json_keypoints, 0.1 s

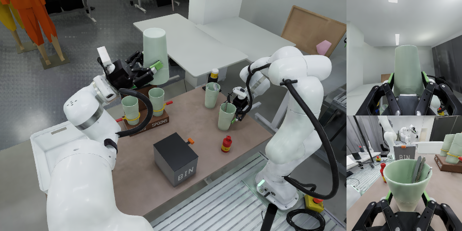R 374 -385 73, -16 94 -31, 99 17 0, 83. L 361 49 623, -19 -88 44, -98 22 0, 79. Camera -182 337 982, 59 -38 -72, -54 -84 1
{"right": {"points": [393.7, -497.1, 109.9, 323.5, -393.5, 72.4, 425.4, -376.0, 72.6]}, "left": {"points": [384.1, 154.6, 570.1, 312.5, 60.2, 623.0, 409.0, 38.6, 622.7]}}

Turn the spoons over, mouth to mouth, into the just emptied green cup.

{"right": {"points": [399.9, -534.6, 110.2, 329.6, -430.7, 73.6, 431.4, -413.2, 73.8]}, "left": {"points": [383.9, 154.8, 570.1, 331.9, 55.9, 622.9, 389.2, 43.1, 622.7]}}
